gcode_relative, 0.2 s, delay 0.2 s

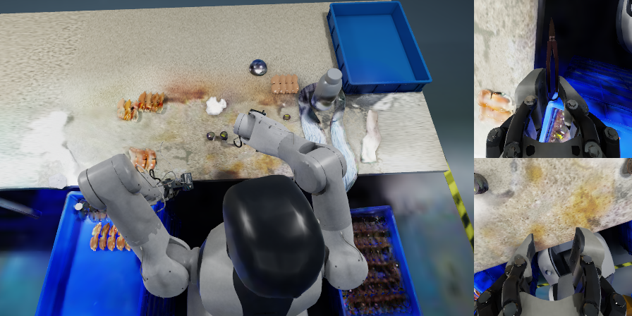R 495 -29 151, 24 -10 -97, -38 -93 0, 46. L 329 308 78, 33 -27 -91, -94 -18 -29, 12. Camera -42 47 1202, 41 0 -91, -4 -100 -1

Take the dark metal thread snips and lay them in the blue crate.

T1 G91 G1 X0.0 Y0.0 Z0.0 A0.0 B0.0 C0.0 S46.2
T2 G91 G1 X-12.0 Y26.0 Z-1.8 A2.5 B2.2 C-6.0 S0.0
